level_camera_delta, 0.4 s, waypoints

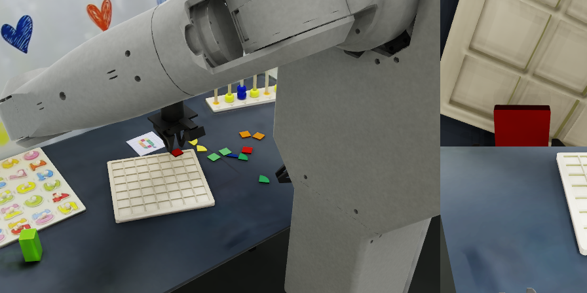R 125 660 823, -91 33 -25, -26 1 97, 10. L -116 751 1058, 0 100 2, -78 1 -62, 33. Camera 779, 0 58 81, 100 0 0

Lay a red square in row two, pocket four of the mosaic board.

R500500500500500500501 L501505495500501499501
